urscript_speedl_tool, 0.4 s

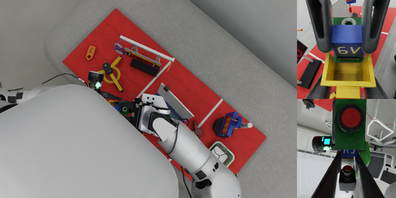R -79 586 67, -73 62 28, -19 22 -96, 19. L -72 638 77, 93 35 -12, -20 22 -96, 28. Camera 795, 0 99 15, 100 0 0

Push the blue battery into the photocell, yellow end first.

speedl(in_tool([0.011, 0.000, 0.006, 0.00, 0.00, 0.00]), a=5) # right
rq_move(255) # right
speedl(in_tool([-0.001, 0.001, 0.000, 0.00, -0.01, 0.00]), a=5) # left
rq_move(255) # left
